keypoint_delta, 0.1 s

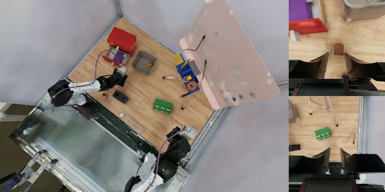R 196 801 -82, 43 67 60, 81 0 -59, 34. L -167 1050 306, 37 72 59, 84 1 -54, 56. Camera 1087, 1 99 15, 100 -1 0

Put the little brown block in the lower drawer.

R500500500504500497496500503 L507504506506493500516496499
